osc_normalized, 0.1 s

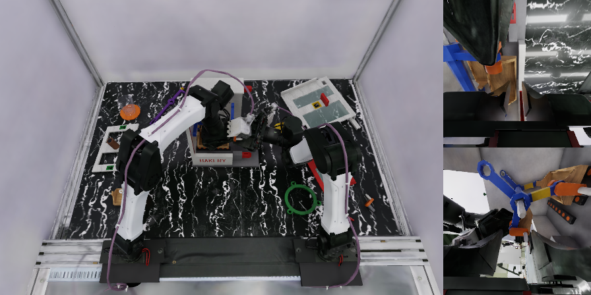R 362 -33 132, 30 95 0, 2 -1 -100, 62. L 335 50 125, -2 -27 -96, -100 3 1, 26. Camera -183 11 959, 52 1 -86, 0 -100 -1

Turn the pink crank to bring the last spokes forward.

[-0.022, -0.048, 0.006, -0.004, -0.003, 0.007, -0.46, -0.009, 0.019, 0.067, 0.000, 0.009, 0.002, 0.41]
